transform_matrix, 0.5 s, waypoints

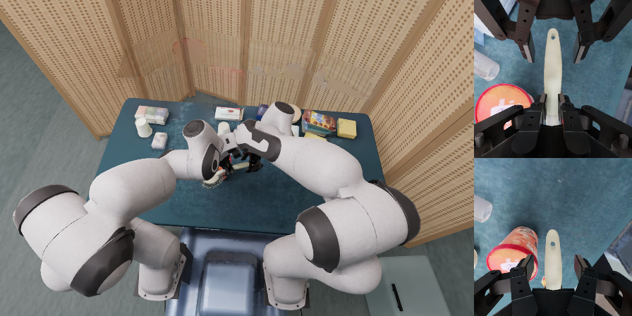R 353 -64 207, -12 31 -94, -93 -36 0, 52. L 330 0 210, 12 -32 -94, -93 -36 0, 13. Camera -160 -39 1131, 50 1 -86, 6 -100 2
right matrix: 0.338 -0.933 -0.121 0.353 -0.879 -0.359 0.314 -0.064 -0.337 0.000 -0.942 0.207; gripper: 0.052
left matrix: 0.344 -0.931 0.122 0.330 -0.874 -0.365 -0.320 0.000 0.342 0.003 -0.940 0.210; gripper: 0.013

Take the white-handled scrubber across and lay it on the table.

right matrix: 0.339 -0.933 -0.120 0.354 -0.878 -0.360 0.315 -0.064 -0.337 -0.001 -0.942 0.207; gripper: 0.000
left matrix: 0.344 -0.931 0.123 0.330 -0.874 -0.365 -0.320 -0.001 0.343 0.003 -0.939 0.210; gripper: 0.000
